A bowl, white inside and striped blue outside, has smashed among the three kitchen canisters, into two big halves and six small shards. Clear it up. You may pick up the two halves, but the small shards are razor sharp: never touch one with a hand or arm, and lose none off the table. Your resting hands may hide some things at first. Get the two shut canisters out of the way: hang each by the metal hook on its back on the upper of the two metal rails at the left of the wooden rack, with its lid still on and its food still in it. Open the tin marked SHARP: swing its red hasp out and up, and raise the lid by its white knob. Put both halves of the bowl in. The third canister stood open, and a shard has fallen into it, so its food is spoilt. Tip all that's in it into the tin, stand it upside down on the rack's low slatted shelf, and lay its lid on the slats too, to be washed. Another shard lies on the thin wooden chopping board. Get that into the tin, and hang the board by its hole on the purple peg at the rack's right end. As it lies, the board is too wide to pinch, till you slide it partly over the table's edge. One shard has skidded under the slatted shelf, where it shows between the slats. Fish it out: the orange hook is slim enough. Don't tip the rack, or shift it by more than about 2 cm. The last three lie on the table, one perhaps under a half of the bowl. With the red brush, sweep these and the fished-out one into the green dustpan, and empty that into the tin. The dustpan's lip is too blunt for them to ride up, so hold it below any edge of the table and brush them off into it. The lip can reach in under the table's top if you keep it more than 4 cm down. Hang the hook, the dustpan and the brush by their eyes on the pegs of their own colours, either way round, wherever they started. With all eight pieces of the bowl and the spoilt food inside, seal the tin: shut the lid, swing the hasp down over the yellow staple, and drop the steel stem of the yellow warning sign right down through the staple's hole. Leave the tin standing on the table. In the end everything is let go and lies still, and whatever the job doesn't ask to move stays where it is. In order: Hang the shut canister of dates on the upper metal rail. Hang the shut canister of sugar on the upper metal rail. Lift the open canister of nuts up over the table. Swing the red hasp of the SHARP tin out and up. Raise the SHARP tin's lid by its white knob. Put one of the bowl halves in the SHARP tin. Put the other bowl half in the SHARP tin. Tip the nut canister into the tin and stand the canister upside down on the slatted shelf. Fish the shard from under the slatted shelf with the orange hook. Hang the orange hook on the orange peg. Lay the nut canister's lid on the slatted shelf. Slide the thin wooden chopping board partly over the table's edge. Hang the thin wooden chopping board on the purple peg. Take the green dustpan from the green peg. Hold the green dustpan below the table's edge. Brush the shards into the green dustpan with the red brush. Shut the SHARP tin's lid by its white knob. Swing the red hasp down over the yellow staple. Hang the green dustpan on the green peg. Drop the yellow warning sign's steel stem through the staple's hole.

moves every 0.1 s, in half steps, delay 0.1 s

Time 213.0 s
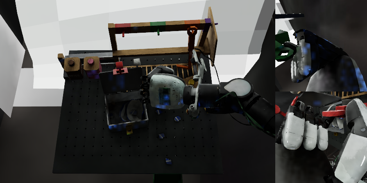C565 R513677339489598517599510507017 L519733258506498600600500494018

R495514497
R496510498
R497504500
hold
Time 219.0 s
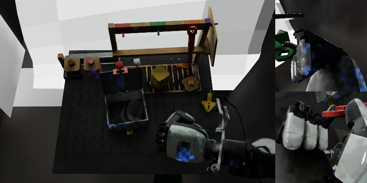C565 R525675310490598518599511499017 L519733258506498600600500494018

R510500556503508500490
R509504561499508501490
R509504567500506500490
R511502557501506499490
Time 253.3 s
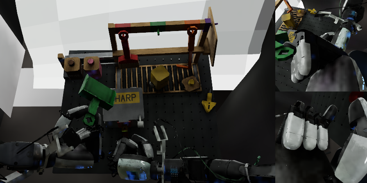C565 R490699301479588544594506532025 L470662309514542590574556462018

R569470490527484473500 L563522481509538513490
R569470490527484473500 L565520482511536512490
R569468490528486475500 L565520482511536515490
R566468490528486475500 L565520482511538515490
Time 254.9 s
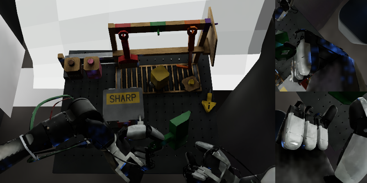C565 R536681290499546589547422541025 L513679296574538555493586450018

R542484487515492484500 L546510486507524510490
R539488489509496484500 L542508487505520506490
R536486489514492482500 L539510487507522507490
R538484488515490484500 L539512489507522510490
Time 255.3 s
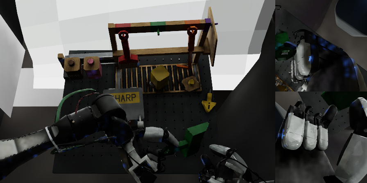C565 R543678287496536593534413535025 L520682294579541544479587456018

R529492493506496489500 L532502490504514504490
R514498498 L526502493503512503490
R501496499 L522504491504512504490
R499496499 L520504495504510504490
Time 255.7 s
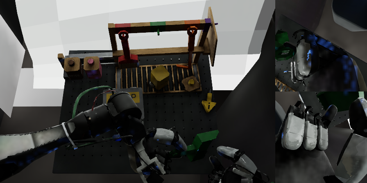C565 R547677287496534594530411533025 L525684293582543538472588461018

L520500493503510503490
L519502494503510503490
L517502495504508504490
L517502495504508504490
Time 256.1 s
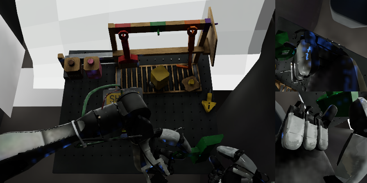C565 R547677287496534594530410533025 L528685292583545534467588465018

L514500495501506501490
L510498496
L504498499
hold
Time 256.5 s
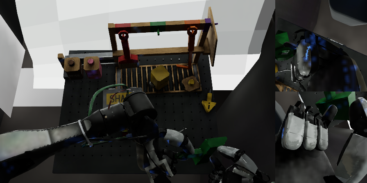C565 R547677287496534594529410533025 L529685291583545532466588466018

hold
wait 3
R499506514503498500494
R499512525506494500494
R498514531505492503500
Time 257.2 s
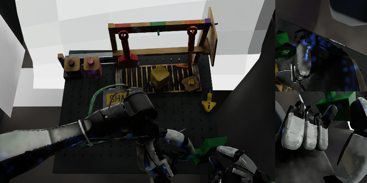C565 R547677288494533594529410533025 L530685291583545532466588466018

R501512528504494502500
R502510523
R498506518
R496506517
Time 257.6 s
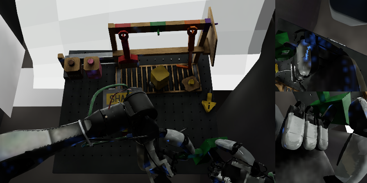C565 R547679293492531595528409532024 L530685291583545532466588466018

R498506518
R499506517
R499504514
R498502507
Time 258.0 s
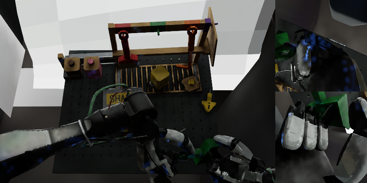C565 R547680295492530595528409531024 L530685291583545532466588466018

hold
hold
hold
hold
R501502501500502500478
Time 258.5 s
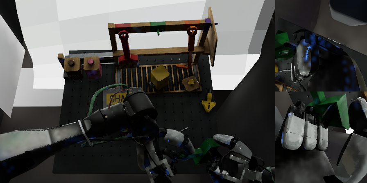C565 R546680296491530595528409532024 L530685291583545532466587466018

R501502501500502500478
R500500500500500500489
hold
hold
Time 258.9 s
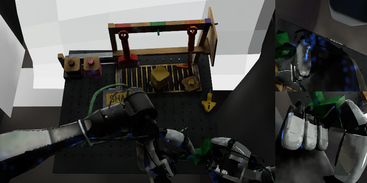C565 R546680296492530595529409531002 L530685291583545532465587466018

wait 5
L501500501500500500531
L501500501500500500531
L500500500500500500523
L500500500500500500514
L501500499500500500509
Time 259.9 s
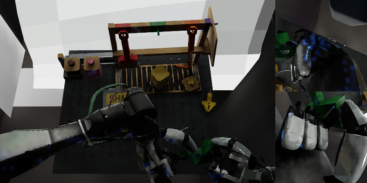C565 R546680296492530595529409531002 L530685291583545532466588466036

L500500500500500500507
L500500500500500500505
L500500500500500500505
hold
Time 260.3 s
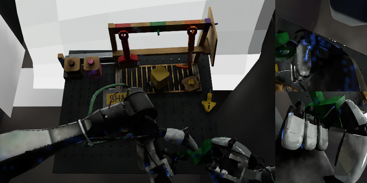C565 R546680296492530595529409531002 L530685291583545532466588466039

L475486490
L450474480
L446472481
L433486485507506505500
L423490483514512504500
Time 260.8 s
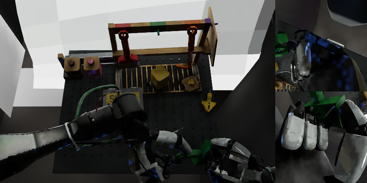C565 R546680296491530595529410532002 L522679288585543531466589469039

L438496488511508503500
R492502524495508512500 L444510494514512504500
R483504547490516528500 L447520494524520503500
R475502560488520535500 L444524494527522503500
